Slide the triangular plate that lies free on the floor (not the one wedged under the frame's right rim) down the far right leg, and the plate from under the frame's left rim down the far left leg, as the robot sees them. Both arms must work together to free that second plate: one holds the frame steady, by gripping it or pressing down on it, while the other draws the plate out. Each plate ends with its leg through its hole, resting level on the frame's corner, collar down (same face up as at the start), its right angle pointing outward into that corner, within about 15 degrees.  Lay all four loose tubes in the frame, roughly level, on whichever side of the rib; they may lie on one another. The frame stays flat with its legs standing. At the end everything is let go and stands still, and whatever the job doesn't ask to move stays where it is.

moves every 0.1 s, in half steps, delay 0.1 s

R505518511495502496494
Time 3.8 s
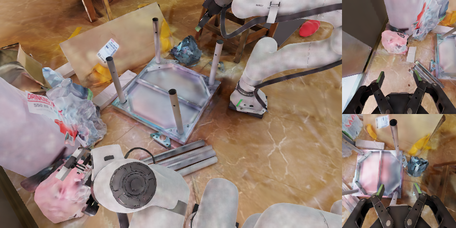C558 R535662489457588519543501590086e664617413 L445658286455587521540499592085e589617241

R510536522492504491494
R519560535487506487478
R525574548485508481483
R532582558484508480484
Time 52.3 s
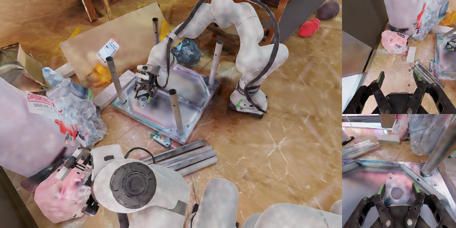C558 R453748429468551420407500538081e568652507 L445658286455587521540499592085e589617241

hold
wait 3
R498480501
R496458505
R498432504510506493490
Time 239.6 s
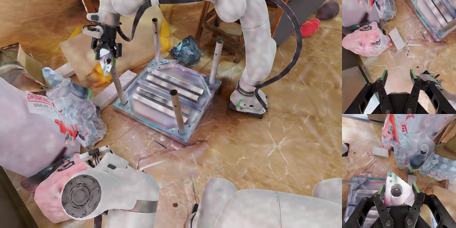C558 R421670425478583449409501542081e556611454 L451677290489596527591499540069e576604248

R499508503
R499508503
R498508501
R498508501
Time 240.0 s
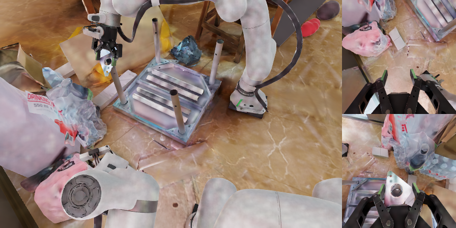C558 R421670425477583449409501542081e557610453 L451677290489596527591499540069e576604248

R497508502
R498508501
R498508501
R498508501
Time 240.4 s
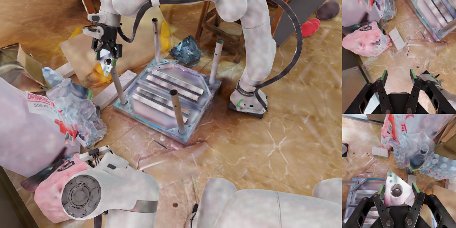C558 R421670425477583450409500542081e557610453 L451677290489596527591499540069e576604248

R498508501
R502508506
R504508509
R505508514
R507508517
R509508520
R510508525
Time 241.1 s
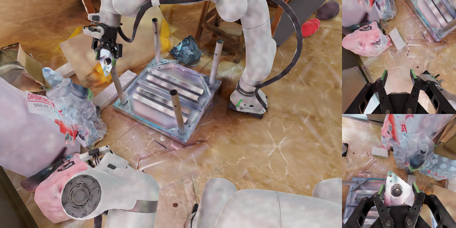C558 R421670426476583449409500542081e557610453 L451677290489596527591499540069e576604248

R509512523
R509514520
R507516514
R507518510
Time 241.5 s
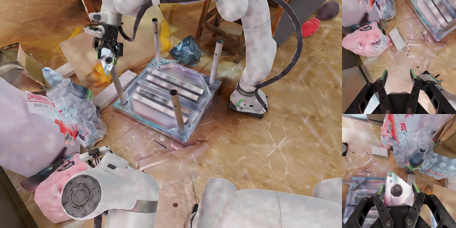C558 R422671428476583450409500542081e558610454 L451677290489596527591499540069e576604248

R503512508
R503512505
R503510505
R503510505
R503510505
R503510505
R503510505
R503510505
R503510505494498502490
R502510503486498505490
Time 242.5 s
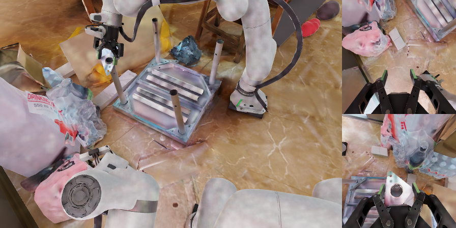C558 R422671428476583449409500542081e558609454 L451677290489596527591499540069e576604248

R502510503478498507490
R504510502472500509490
R503510501469500511490
R503510501470500513490
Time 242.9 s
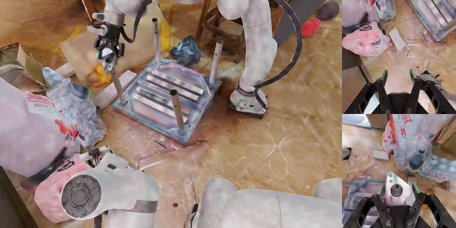C558 R421671428473576440409501542081e559609456 L451677290489596527591499540069e576604248

R502508499470500513490
R499502498470500513490
R496488498468500514490
R494480499470500516490
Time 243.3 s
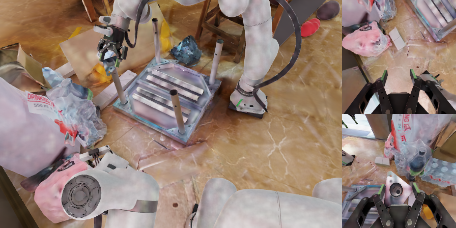C558 R423675428468564430409502542081e560609459 L451677290489596527591499540069e576604248

R491484497476500511490
R489490495484500508490
R488490493492498506490
R489486495493498504490
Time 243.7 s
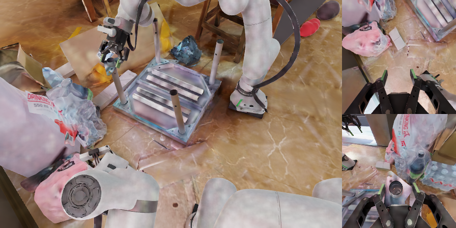C558 R423676428465556425410502543081e561609462 L451677290489596527591499540069e576604248

R488480496493498504490
R488476496493498504490
R488474496495500503490
R488474496495500503490
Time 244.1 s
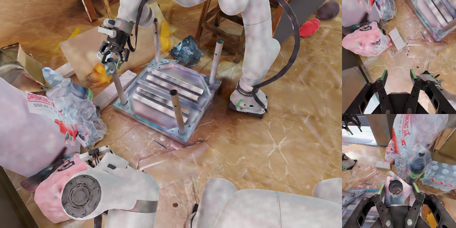C558 R423677428465556424409501542081e561610462 L451677290489596527591499540069e576604248

R489476498494500502490
R489480498
R491486497
R492492496
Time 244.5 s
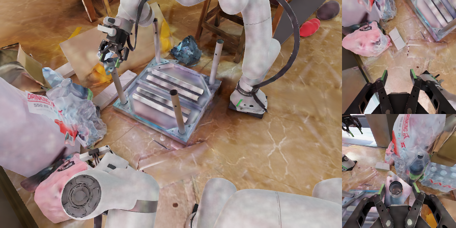C558 R422675428464554424410501543081e561610463 L451677290489596527591499540069e576604248

R495498496
hold
hold
hold
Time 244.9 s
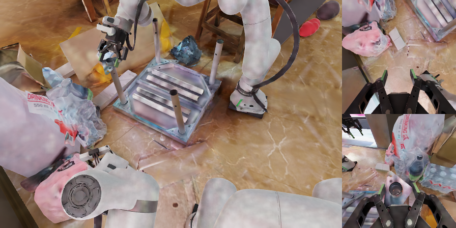C558 R421674428465553423409501542081e560610463 L451677290489596527591499540069e576604248

hold
R502510499
R501522497
R501536497
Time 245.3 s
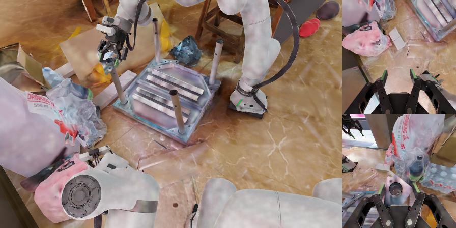C558 R421674427465553423409502542081e560611463 L451677290489596527591499540069e576604248

R502548496
R501556494
R501558494
R501560494505500504490
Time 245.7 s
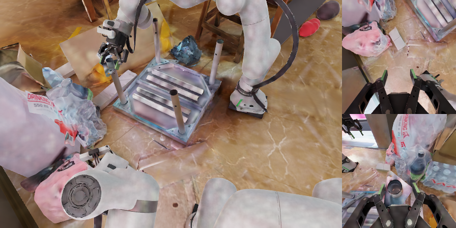C558 R421679427466552422409504542081e559612464 L451677290489596527591499540069e576604248

R501560494506500505490
R501572494508500504490
R503586493508500504490
R503606493508500504490
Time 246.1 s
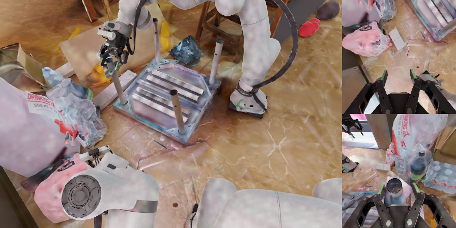C558 R421680427466551421409505542081e558613465 L451677290489596527591499540069e576604248

R503624493509500503490
R504648495509500503490
R503648493509500503490
R501622494507500503490
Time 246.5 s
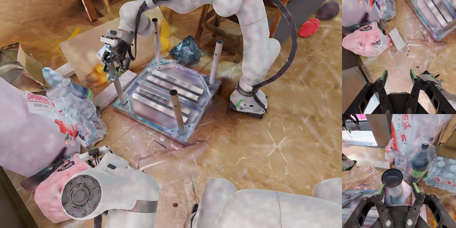C558 R422692426466551421409504542081e556616466 L451677290489596527591499540069e576604248

R501598494508502504490
R499586496508502504490
R501584494509502506490
R501586494509502506490
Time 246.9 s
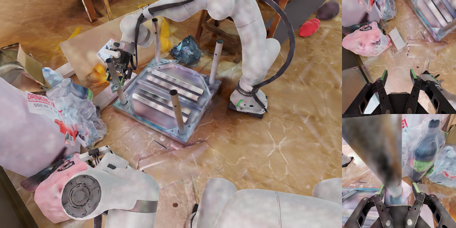C558 R422707426467551421409505541081e551622469 L451677290489596527591499540069e576604248

R501590494508502504490
R502590492508502504490
R502590492508500504490
R502590492508500504490
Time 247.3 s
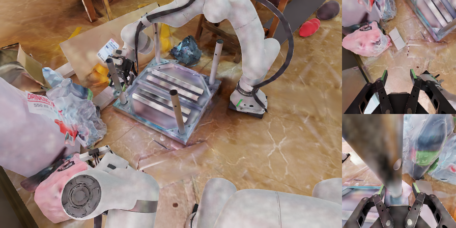C558 R422719425466551421409505542081e548627470 L451677290489596527591499540069e576604248

R502588492508500504490
R499586491506500505490
R499584491506500505490
R497562492506498505490
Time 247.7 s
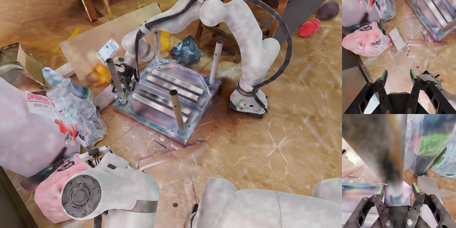C558 R423731425466552422410504543081e545632471 L451677290489596527591499540069e576604248

R499558491505498504490
R499552491505498504490
R499542491508498504490
R500542493508498504490
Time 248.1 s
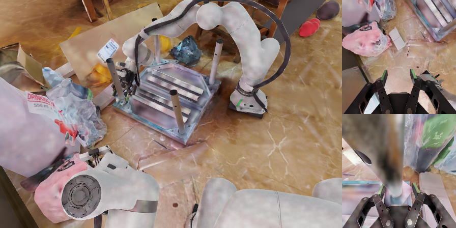C558 R423739424466551421410505543081e543637472 L451677290489596527591499540069e576604248

R500538493508498504490
R500532493508498504490
R500530493508498504490
R502530492508498504490
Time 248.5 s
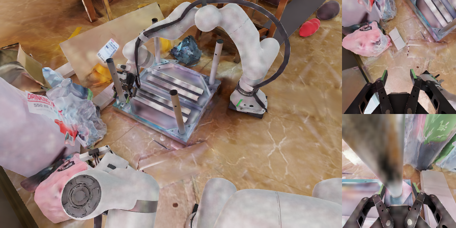C558 R423743424466551421410505543081e542640473 L451677290489596527591499540069e576604248

R502526492508498504490
R502528492508498504490
R502528492508498504490
R503528493508498504490
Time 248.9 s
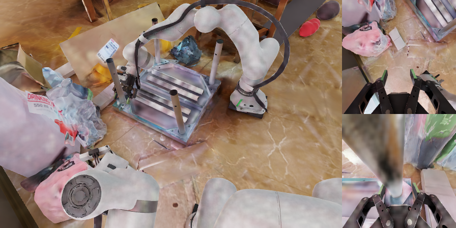C558 R423745424465551422410504543081e541641473 L451677290489596527591499540069e576604248

R503524493508498504490
R503518493508498504490
R503514493508498504490
R503512493508498504490
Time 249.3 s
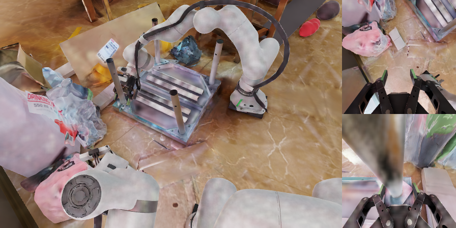C558 R423747424465551422410504543081e541643473 L451677290489596527591499540069e576604248

R503510493508498504490
R503510493508498504490
R503508493507498503490
R503506493
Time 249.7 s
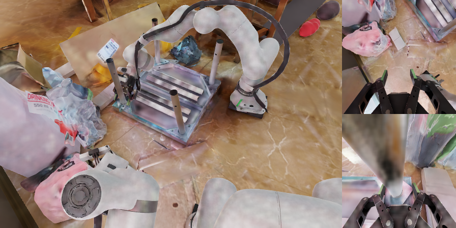C558 R423747424465552422409503542081e540643473 L451677290489596527591499540069e576604248

R504506492
R504506492
R504508492504500499514
R504510492504500499506
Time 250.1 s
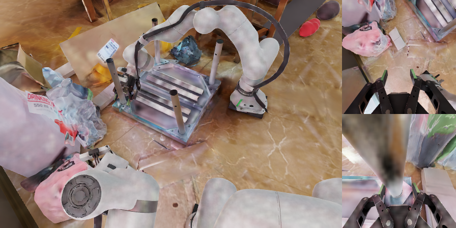C558 R423748424465552422409502542081e540643472 L451677290489596527591499540069e576604248

R504510492504500499506
R504512495
R506510501
R508508504
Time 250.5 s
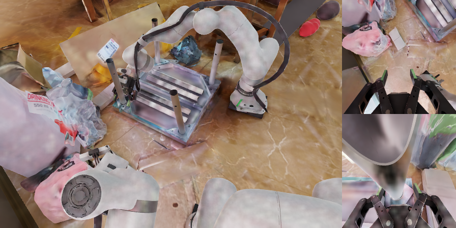C558 R422748422465553423409502542086e540643471 L451677290489596527591499540069e576604248

R515506519
R523502530
R530502540504500502500
R538502549507500503500
R541502547509498506500
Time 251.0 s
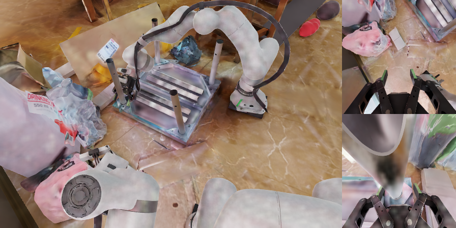C558 R422748424464553423410501543086e540642472 L451677290489596527591499540069e576604248

R545506542512496507500
R545508537514496507500
R544510533516498509500
R543512529517498508500
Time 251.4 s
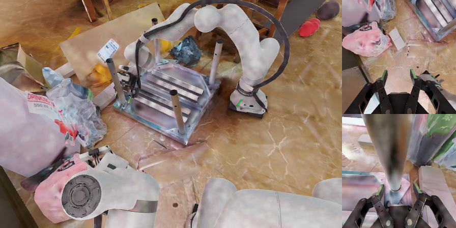C558 R424748428462554425409495542086e542640473 L451677290489596527591499540069e576604248

R543508524516498509500
R536498517511498505500
R536492517509498506500
R534488518510498508500
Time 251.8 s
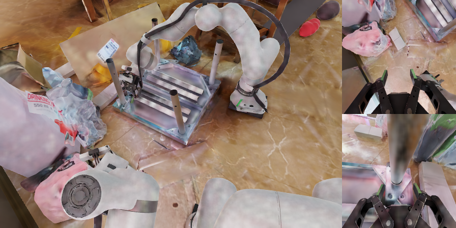C558 R426751431460558429410489541086e543639474 L451677290489596527591499540069e576604248

R535488520511498509500
R537488519511498509500
R535488512508498504500
R532486508
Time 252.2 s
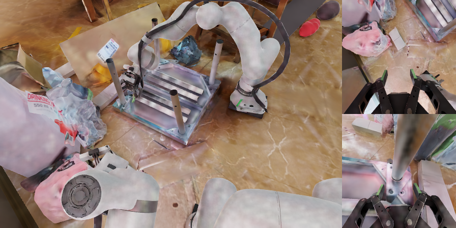C558 R428752434458560432410483540086e544637474 L451677290489596527591499540069e576604248

R527484504
R524484503
R524486503
R523488501
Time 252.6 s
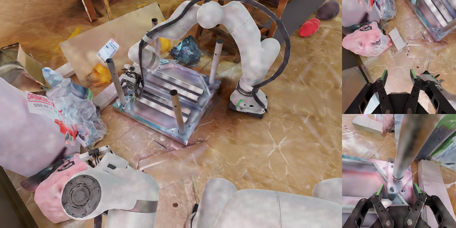C558 R428751434457560433410482540086e544636474 L451677290489596527591499540069e576604248

R520492501
R515498497
R506500498
hold
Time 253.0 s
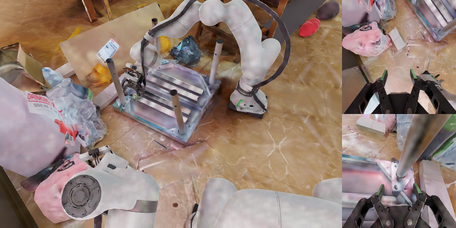C558 R432750435458561432410482540086e546634475 L451677290489596527591499540069e576604248

R493500500
R491500501
R491500501
R491500501
R491500501
R491500501
R491502501
R493502500
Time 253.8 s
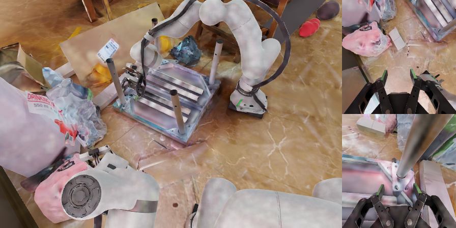C558 R432750435458561432410482539086e546633475 L451677290489596527591499540069e576604248

R494504499
R496504498
R498506497
R498506497
R498506497
R498506497
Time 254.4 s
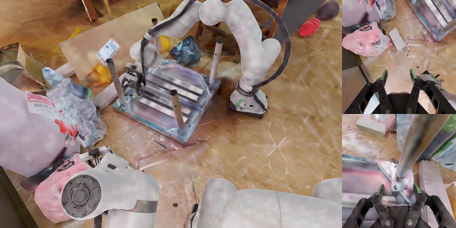C558 R431749435458560432410481540086e546634475 L451677290489596527591499540069e576604248

R497504499
hold
R496500508
R492500513
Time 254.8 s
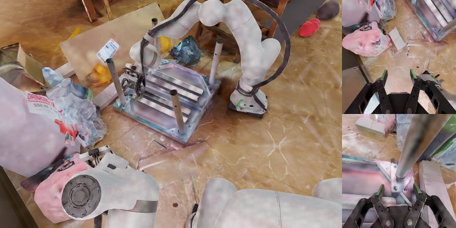C558 R431750434458560432410482540086e546634475 L451677290489596527591499540069e576604248

R490500517
R488502518
R488504518
R487504516
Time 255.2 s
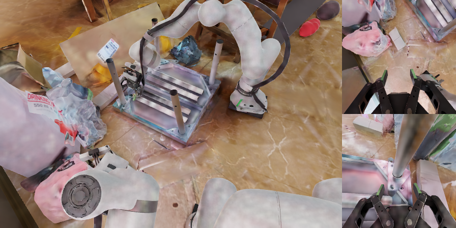C558 R429750437457560433411480540086e546635475 L451677290489596527591499540069e576604248

R487502516
R487502516
R486502515
R486502515
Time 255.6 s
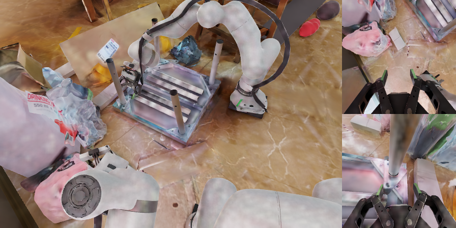C558 R426750439457560433411480540086e545637476 L451677290489596527591499540069e576604248

R485502513
R485502513
R483502511
R485502510
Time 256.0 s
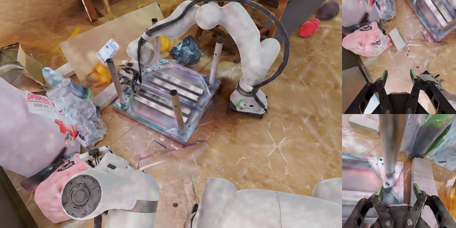C558 R424750441457560433411480540086e544639475 L451677290489596527591499540069e576604248

R488500508
R487500506
R487500506
R490500507
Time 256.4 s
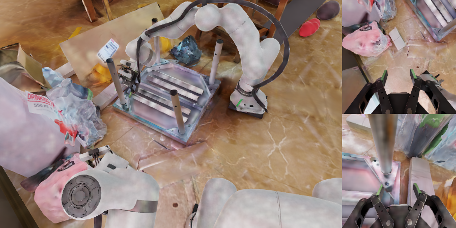C558 R421750442457560433411480540086e543640475 L451677290489596527591499540069e576604248

R492500506
R492500506
R492500506
R492500506
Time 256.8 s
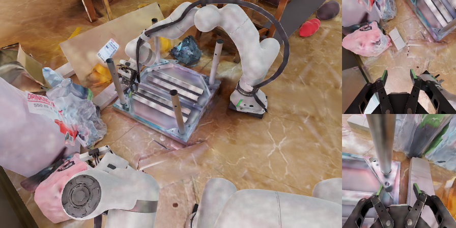C558 R421750442458560432410481539086e542641475 L451677290489596527591499540069e576604248

R492500506
R492500506
R492500506
R493498507
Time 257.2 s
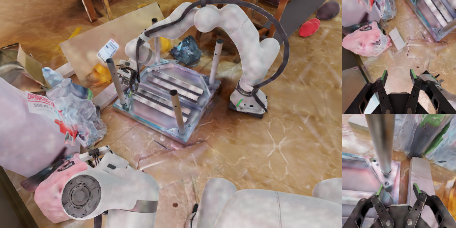C558 R421750442459560432410482539086e542641475 L451677290489596527591499540069e576604248

R493498507
R506484508
R518468509
R542436505501508494500
R569404502500512490500
R592378486501524480500
R612366470502532474500
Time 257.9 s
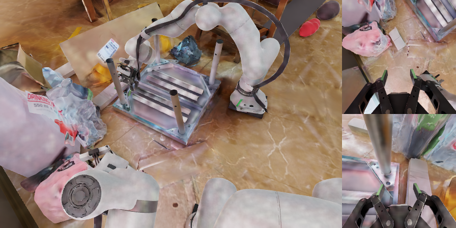C558 R422745443458561433411484542086e544636474 L451677290489596527591499540069e576604248

R606404471504524478500
R610420466505528475500
R606434467504532471500
R605436465503540469500
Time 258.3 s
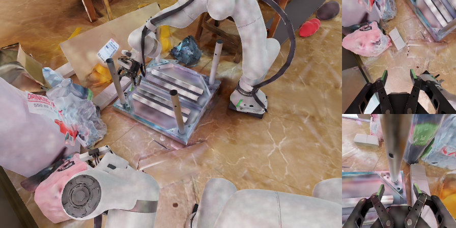C558 R430728438456565438416493553086e553619467 L451677290489596527591499540069e576604248

R605430463505544468500
R611428468506546469500
R620426477507548471500
R631430493509550474500
